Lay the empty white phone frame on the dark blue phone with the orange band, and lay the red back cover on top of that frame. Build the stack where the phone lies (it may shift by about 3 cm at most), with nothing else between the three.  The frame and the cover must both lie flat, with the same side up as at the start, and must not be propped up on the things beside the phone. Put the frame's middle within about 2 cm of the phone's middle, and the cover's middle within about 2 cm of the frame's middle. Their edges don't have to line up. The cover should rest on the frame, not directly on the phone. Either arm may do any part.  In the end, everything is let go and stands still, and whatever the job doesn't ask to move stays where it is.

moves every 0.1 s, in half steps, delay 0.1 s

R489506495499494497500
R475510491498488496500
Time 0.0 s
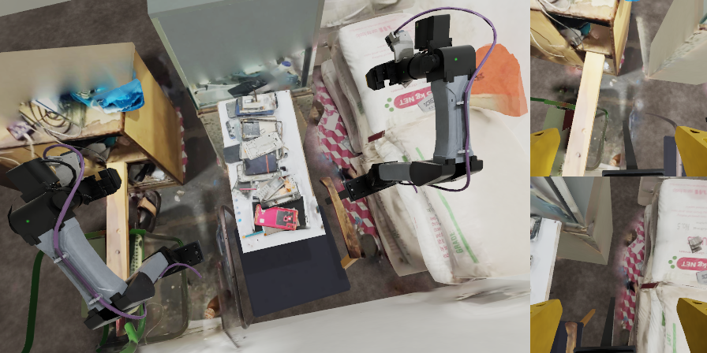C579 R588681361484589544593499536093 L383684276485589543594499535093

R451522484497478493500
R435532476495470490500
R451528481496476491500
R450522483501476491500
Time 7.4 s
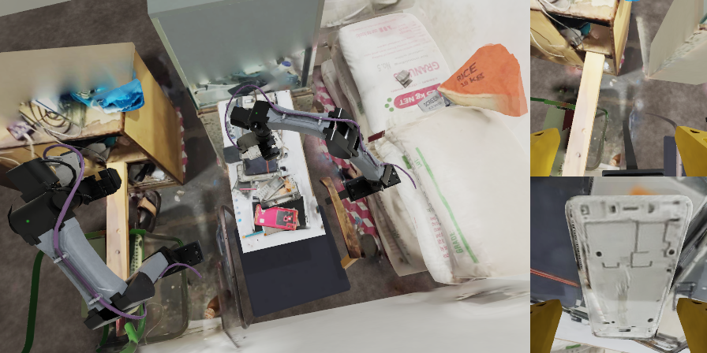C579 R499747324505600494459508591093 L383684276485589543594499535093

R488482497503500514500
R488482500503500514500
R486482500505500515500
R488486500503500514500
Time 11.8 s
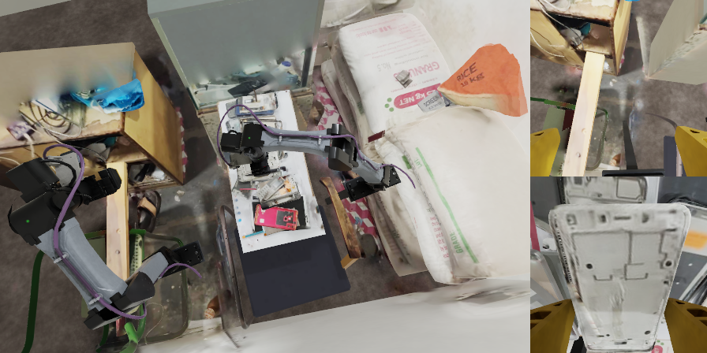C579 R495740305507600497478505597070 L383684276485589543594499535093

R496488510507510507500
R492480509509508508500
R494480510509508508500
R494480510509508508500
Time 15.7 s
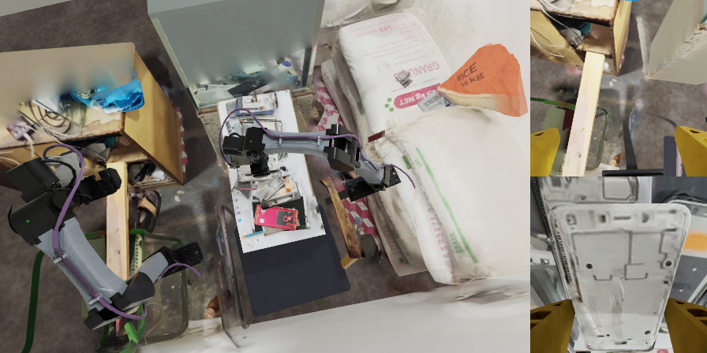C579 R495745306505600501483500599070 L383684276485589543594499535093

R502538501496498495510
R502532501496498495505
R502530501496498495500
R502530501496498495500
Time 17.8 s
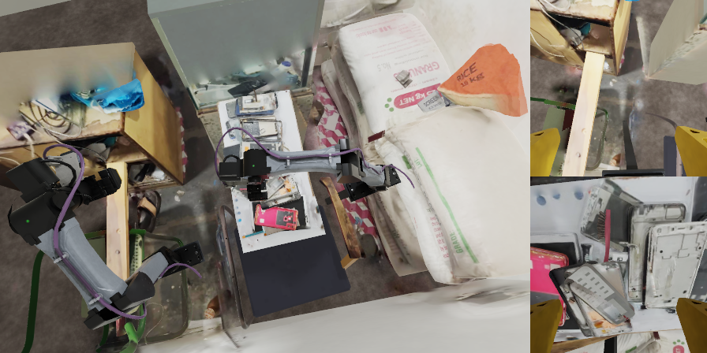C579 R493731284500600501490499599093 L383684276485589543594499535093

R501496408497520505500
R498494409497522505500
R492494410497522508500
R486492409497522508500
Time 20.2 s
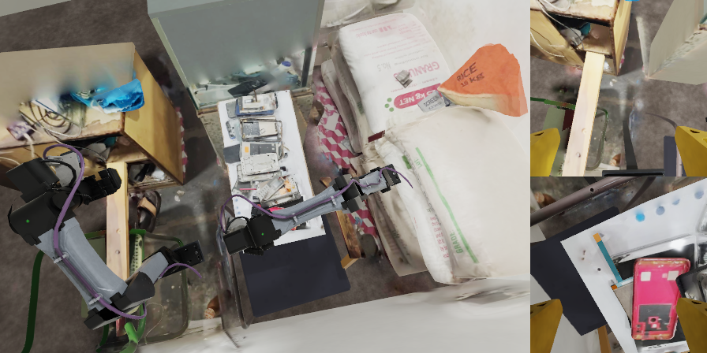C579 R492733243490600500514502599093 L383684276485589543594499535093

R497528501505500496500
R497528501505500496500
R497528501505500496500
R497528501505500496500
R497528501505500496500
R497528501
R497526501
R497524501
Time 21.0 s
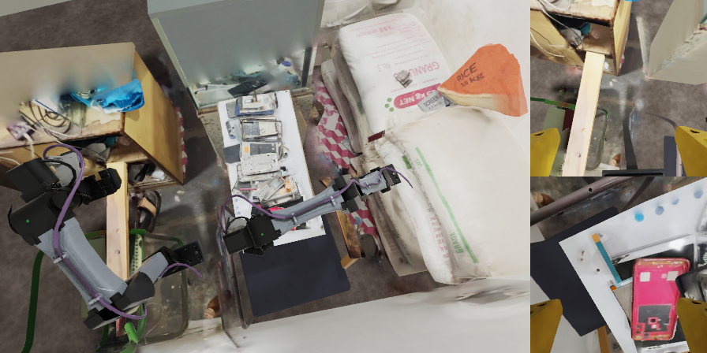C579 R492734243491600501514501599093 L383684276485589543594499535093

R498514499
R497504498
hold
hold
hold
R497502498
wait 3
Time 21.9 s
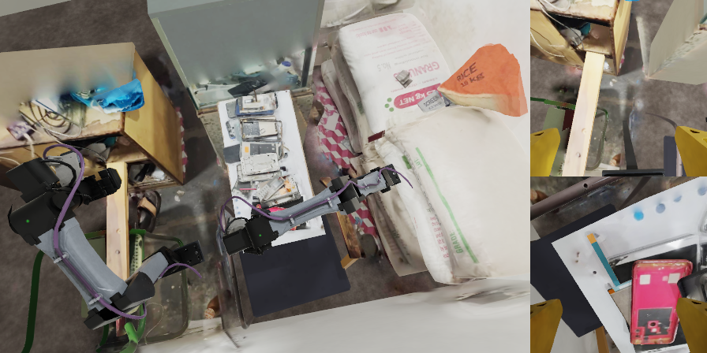C579 R492736243493600502514499599093 L383684276485589543594499535093

hold
hold
hold
hold
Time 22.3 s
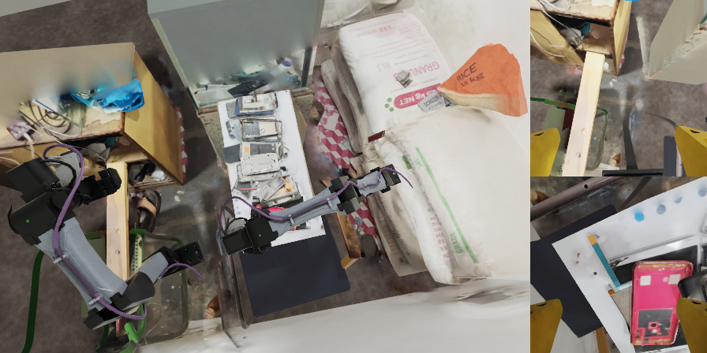C579 R492736243492600502514499599093 L383684276485589543594499535093

hold
R497504501
R492508502
R488512504
R490510505
R490510508
R489508510
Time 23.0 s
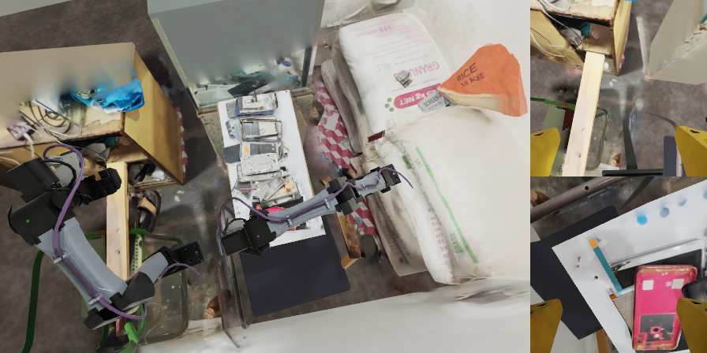C579 R491738243492600502514499599093 L383684276485589543594499535093

R484510511501500503500
R488508509
R488510509
R486512508
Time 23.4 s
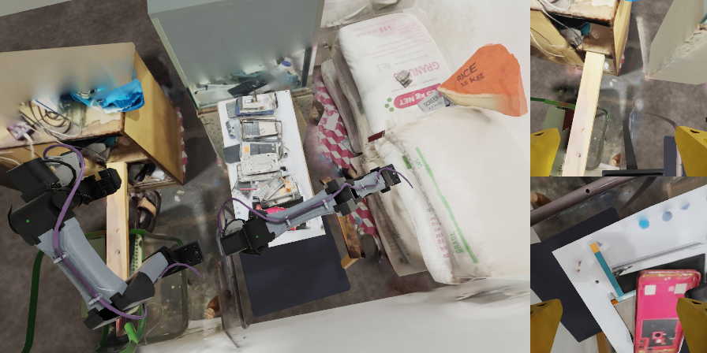C579 R490739243492600502514499599093 L383684276485589543594499535093

R486514508
R485514509
R485514509
R485510509
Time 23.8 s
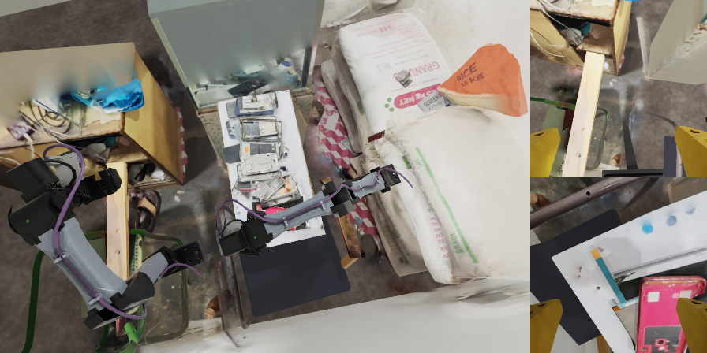C579 R488741242491600502514499599093 L383684276485589543594499535093

R484512511
R485514512
R485512512
R487514513
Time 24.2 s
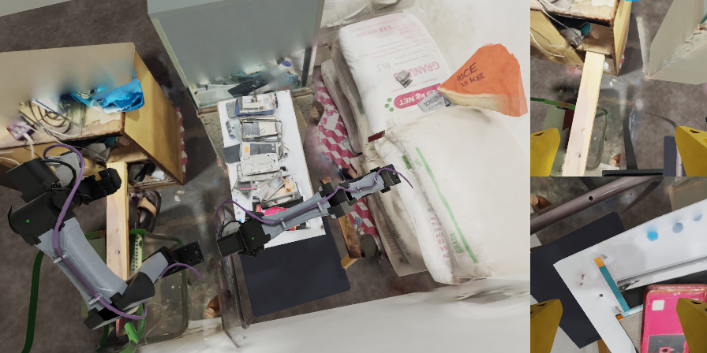C579 R487743241491600502514499599093 L383684276485589543594499535093

R487514513
R489514514
R489516514
R490518515
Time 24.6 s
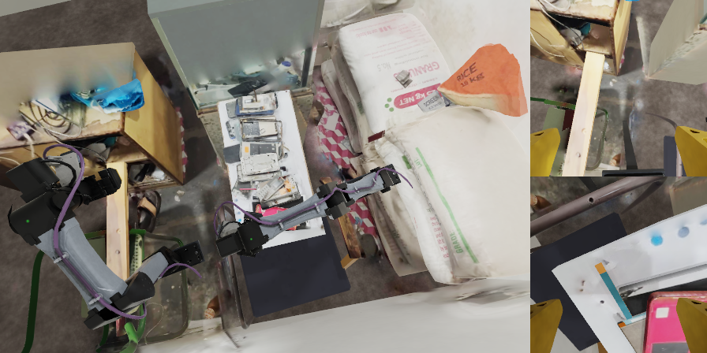C579 R486745241491600502514499599093 L383684276485589543594499535093

R490516515
R494522517
R497528520
R502532520
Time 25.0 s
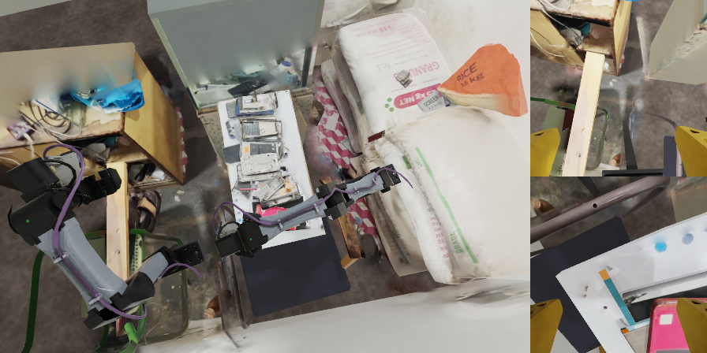C579 R484746240489599501514500599093 L383684276485589543594499535093

R503534521503500495500
R503532521503500495500
R502530520
R502530520
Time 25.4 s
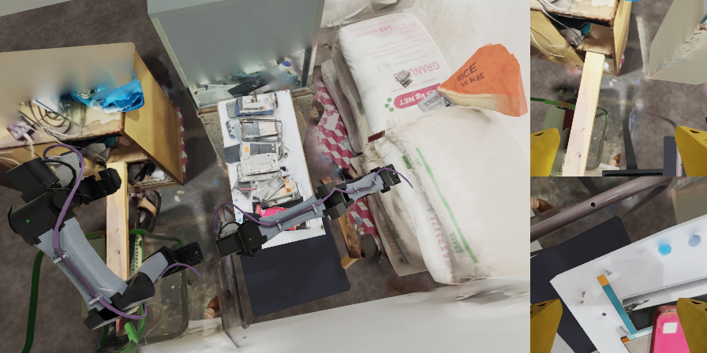C579 R484749240489599501514500599093 L383684276485589543594499535093

R503534521
R505536522501500494500
R505536522501500494500
R503534521
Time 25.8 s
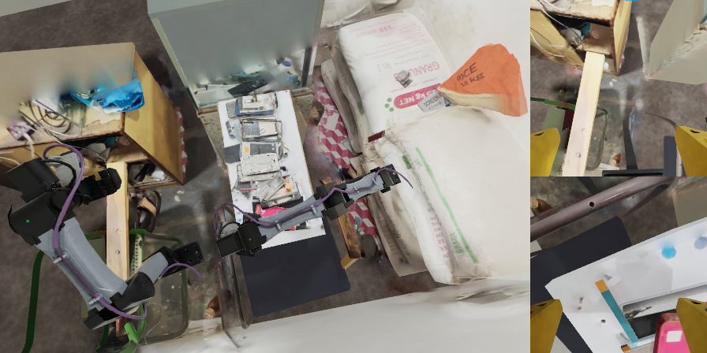C579 R484751240489599502515500599093 L383684276485589543594499535093

R503532521
R504532519
R504534519501500494500
R507534519501500494500
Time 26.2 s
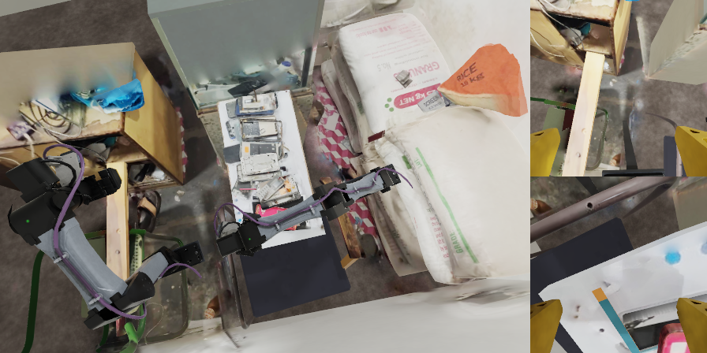C579 R483753240489599501515500599093 L383684276485589543594499535093

R509536520503500492500
R511538521503500492500
R512538522503500492500
R515542521504500490500
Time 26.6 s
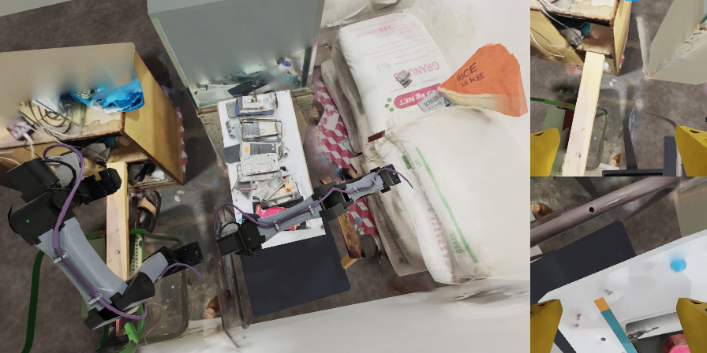C579 R482755240487599501515501599093 L383684276485589543594499535093

R500500500500500500500
R500500500
hold
R500502504
R501502506
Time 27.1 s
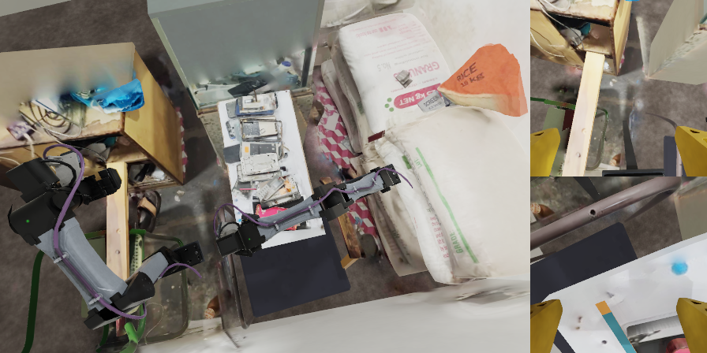C579 R482755240486599501515501599093 L383684276485589543594499535093

R501502506
R505488496
R510474485
R520478487501500494500
R538488496506500487500
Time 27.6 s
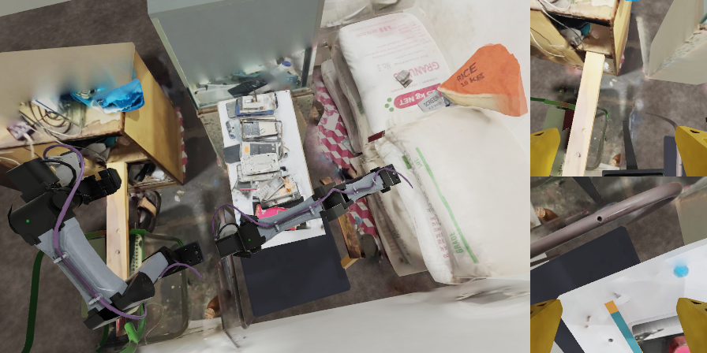C579 R480753239484599500515503599093 L383684276485589543594499535093

R550502507507500481500
R552504516508502479500
R552502516509502478500
R554502515509502478500
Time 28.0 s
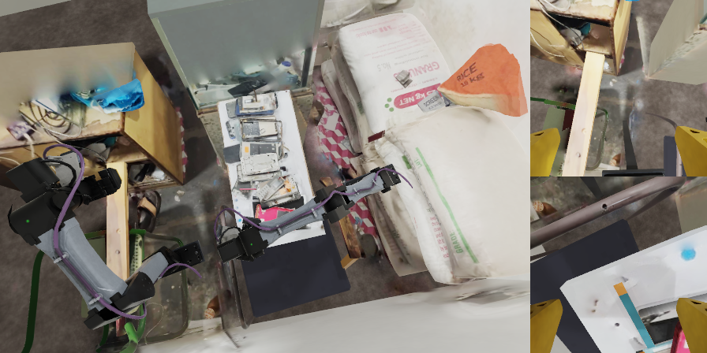C579 R484751237487599501514501599093 L383684276485589543594499535093

R555500513509500478500
R555500511509500478500
R555500513511500479500
R555500513511502479500
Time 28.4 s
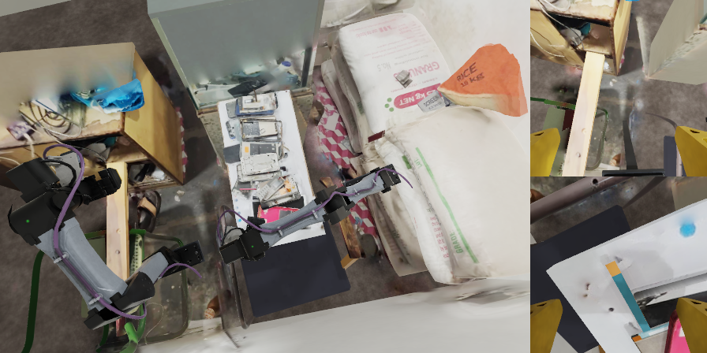C579 R488752237493600504514497599093 L383684276485589543594499535093

R555498513511502479500
R557498514512502477500
R558498517512502477500
R558498517512500477500
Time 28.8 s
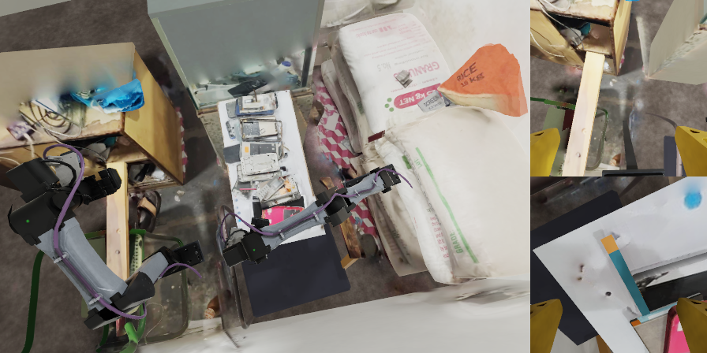C579 R494752237500600507514493599093 L383684276485589543594499535093

R550498517511500479500
R546498517510500480500
R537484516508502484500
R528470515507502485500
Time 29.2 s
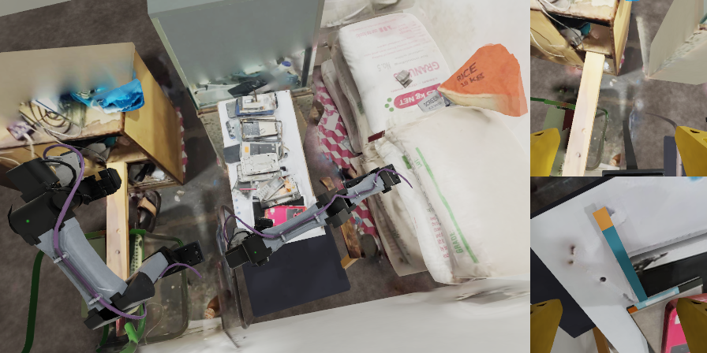C579 R497751237505599510513489599093 L383684276485589543594499535093

R522450514504502493500
R524438515506500499500
R546426524504500505500
R557400529500500514500
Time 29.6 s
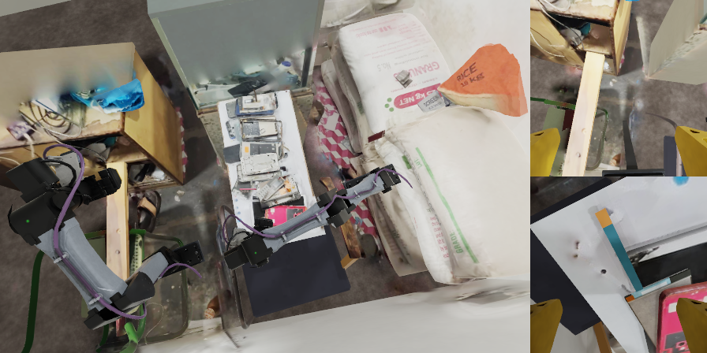C579 R498748237505599511514489598093 L383684276485589543594499535093

R572402536496500526500
R564416533490500539500
R562448534490500539500
R556474530490500539500
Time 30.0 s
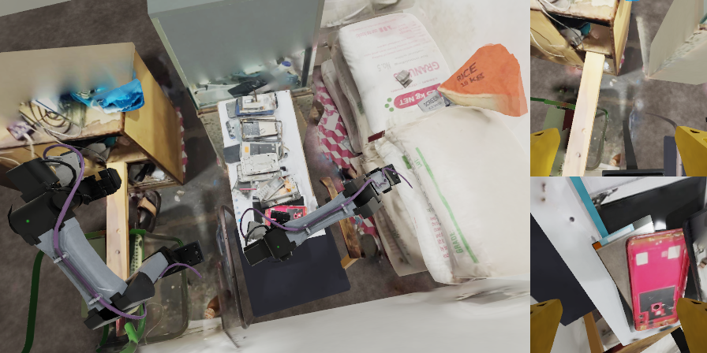C579 R512738244499599512513488598093 L383684276485589543594499535093

R553486528490500539500
R547484527489500536500
R539476524489500536500
R531474519489500533500
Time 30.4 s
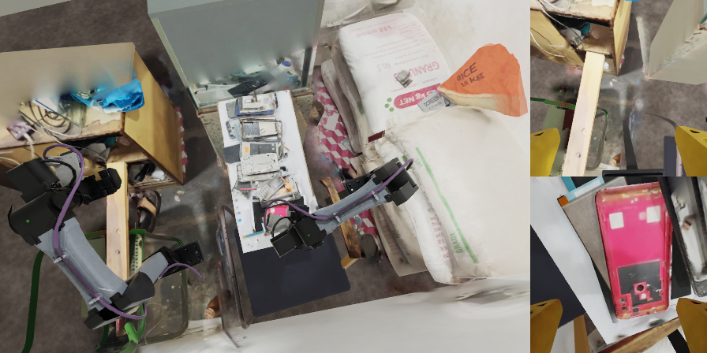C579 R524739249487599511513491599093 L383684276485589543594499535093

R529480518492500528500
R522482514493502522500
R519484514495502520500
R518486516494502517500
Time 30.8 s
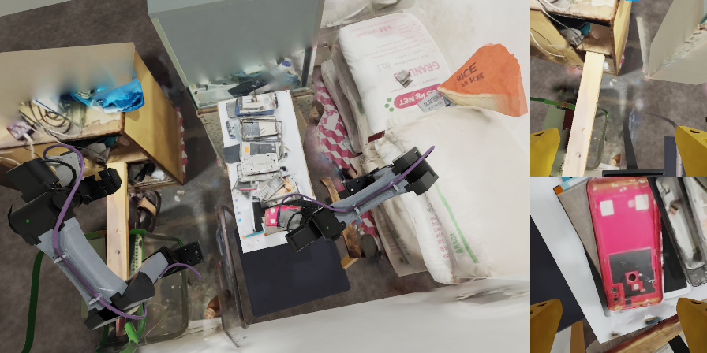C579 R529738252477597508513495599093 L383684276485589543594499535093

R520486517495502516500
R518484513496500514500
R516484512496500514500
R519486514496500514500
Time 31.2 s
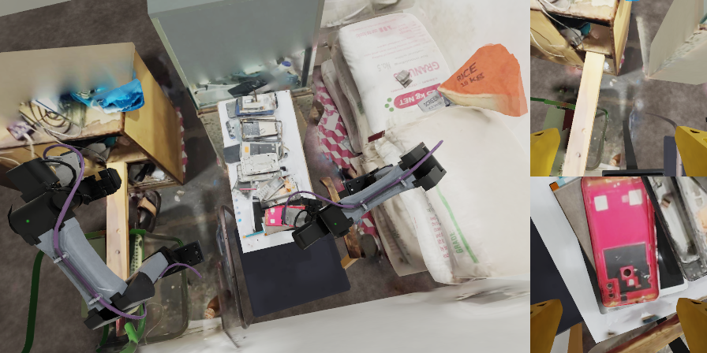C579 R531738253473596507514497599093 L383684276485589543594499535093

R521488515497502512500
R516488512495502511500
R509488508496502510500
R506488509497502508500
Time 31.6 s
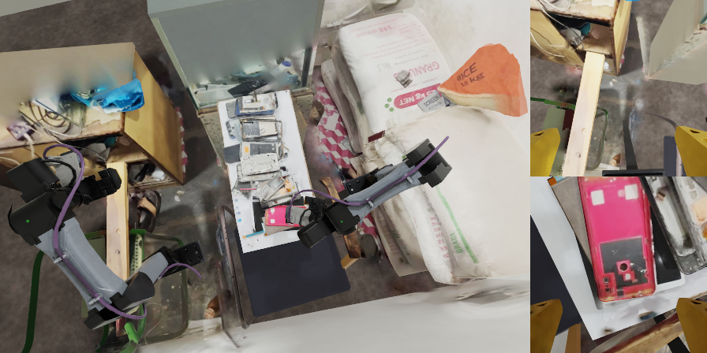C579 R533738254470595506514498599093 L383684276485589543594499535093

R506488509497500508500
R506490509497500508500
R506490509496500507500
R506488509497500505500
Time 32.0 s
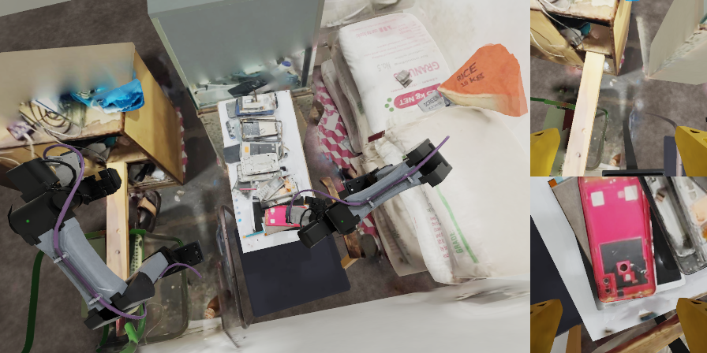C579 R533738254469595506514498599093 L383684276485589543594499535093

R506488509497500505500
R506488509497500505500
R506488509497500505500
R506488509497500505500
R506488509497500505500
R506490509
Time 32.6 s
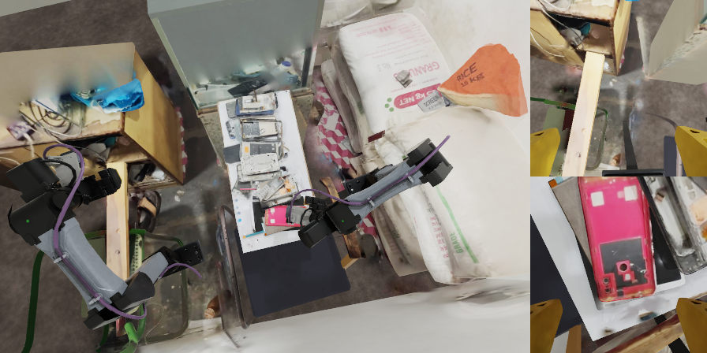C579 R534737254468595506514499599093 L383684276485589543594499535093

R504496505
hold
hold
hold
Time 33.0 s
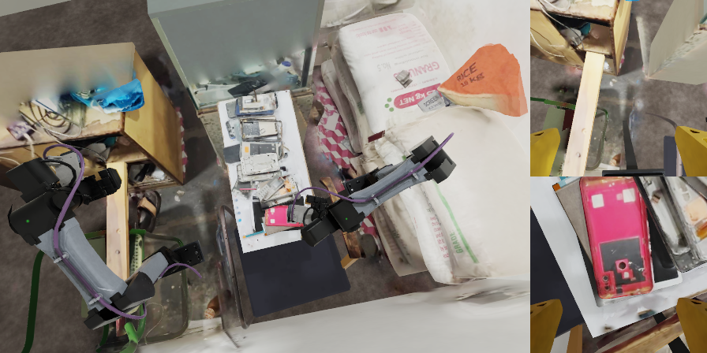C579 R534736255467594505514500599093 L383684276485589543594499535093

R501502503
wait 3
R500504500501498503500
R500506500501496506500
R502506501502494508500
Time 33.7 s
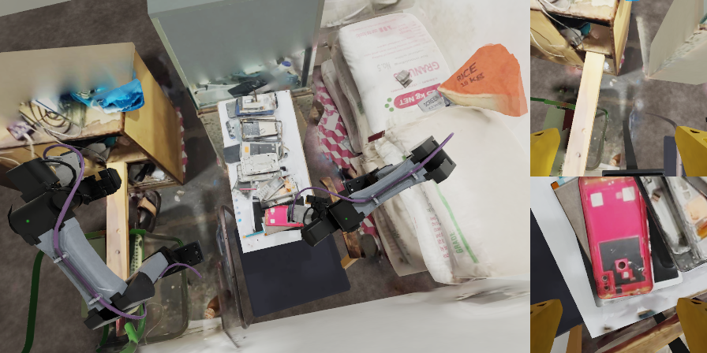C579 R535737255467594505514500599093 L383684276485589543594499535093

R497502501503494511500
R494500499501492513500
R493500496501490513500
R493502496501490513500
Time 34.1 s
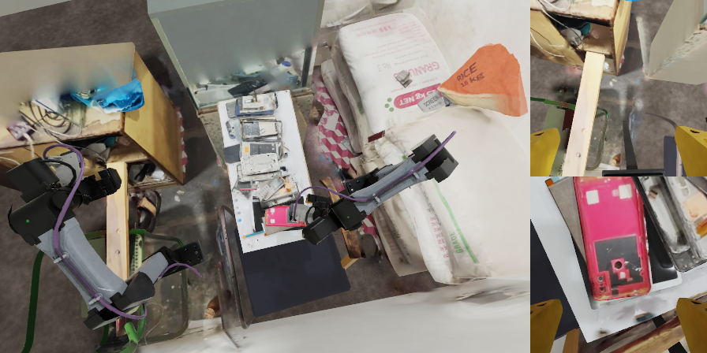C579 R535738256464593505513500599093 L383684276485589543594499535093

R493502496501490513500
R493502496501492513500
R492502495501492513500
R492500495501492513500
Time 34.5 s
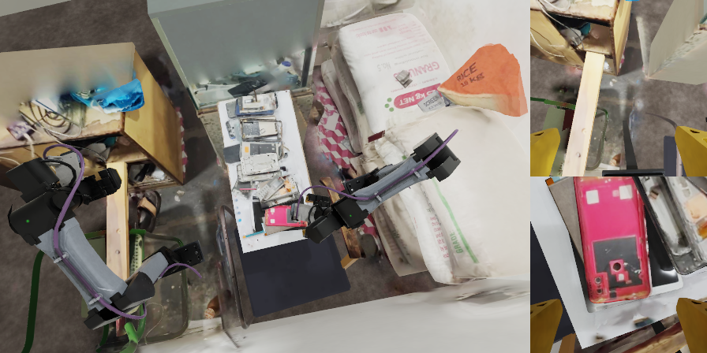C579 R535740256460592505511500599093 L383684276485589543594499535093

R492500495501492513500
R492500495501490513500
R492500495501490513500
R492500495501490513500
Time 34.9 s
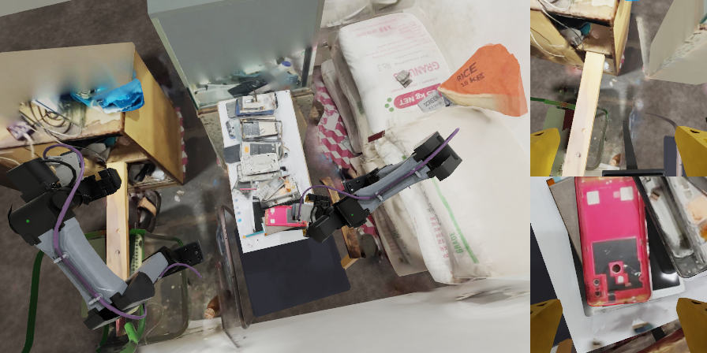C579 R535741257456590504509500600093 L383684276485589543594499535093

R492500495501492513500
R492500495500492514500
R492500495500492514500
R490498494500492514500
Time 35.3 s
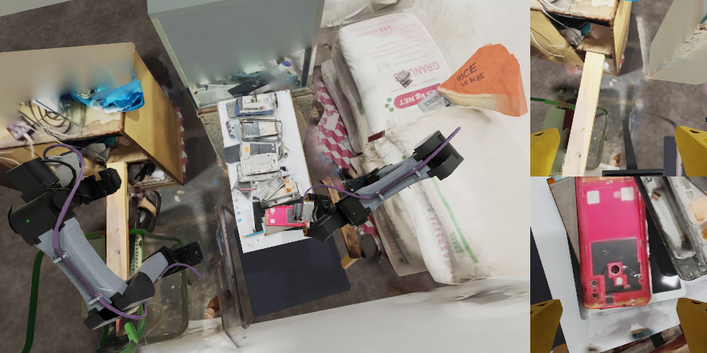C579 R536743257453588503507500600093 L383684276485589543594499535093

R489498491500492514500
R489498491500490514500
R491498492501490513500
R490498494503492514500
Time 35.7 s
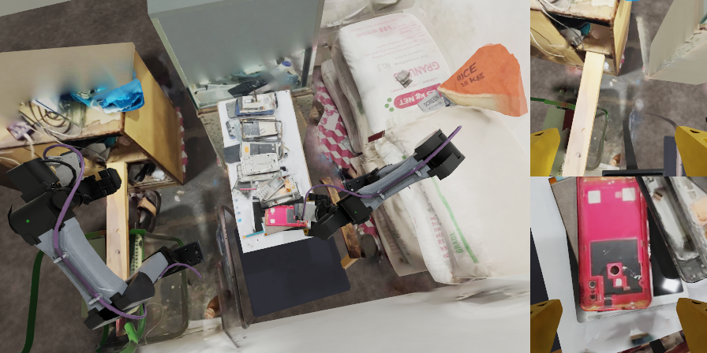C579 R536744257449586502505500600093 L383684276485589543594499535093

R490498494502492515500
R490502494501492513500
R490504494500494512500
R487500490499494509500
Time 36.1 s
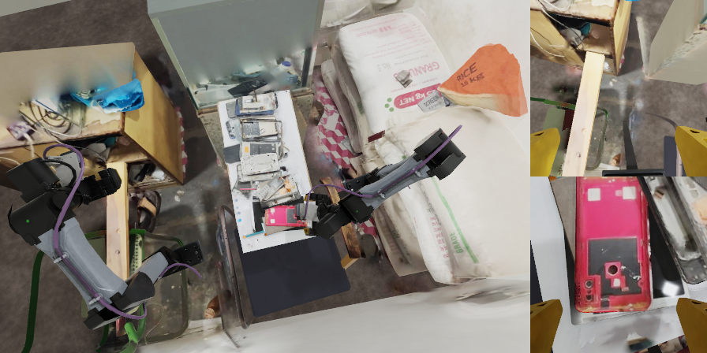C579 R536746258446584502503499600093 L383684276485589543594499535093

R489502491500496507500
R491506492501496506500
R493512493501496506500
R494518494
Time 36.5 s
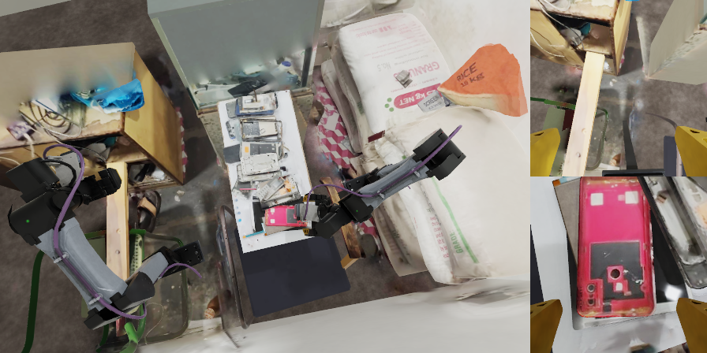C579 R535746257444583501502501600093 L383684276485589543594499535093

R494520494
R494520494
R494524494
R494524494
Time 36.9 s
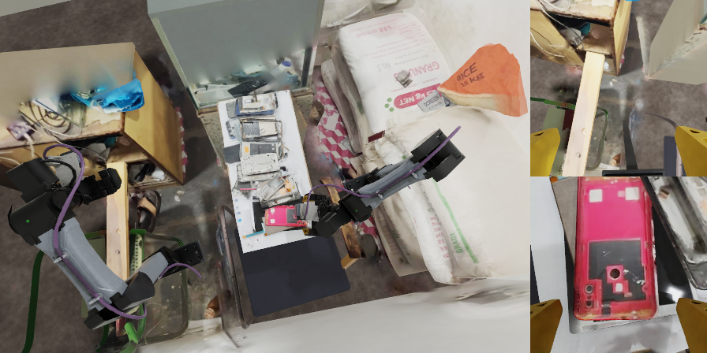C579 R535748257443582500502502600093 L383684276485589543594499535093

R494522494504496500500
R496520495
R496520495
R498522496504496500500
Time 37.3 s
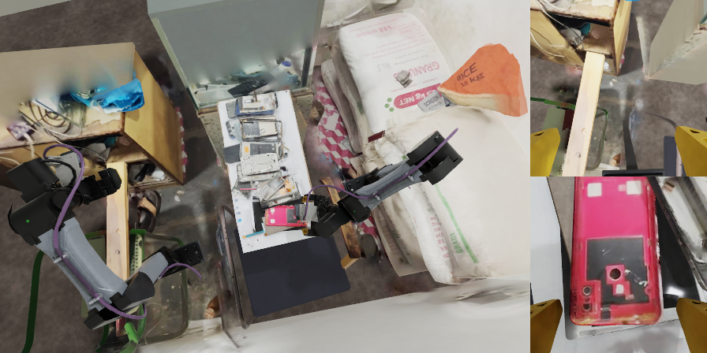C579 R535750257443582500502502600093 L383684276485589543594499535093

R499524497506496499500
R500522496506496499500
R500522496506496499500
R506528499505496496500
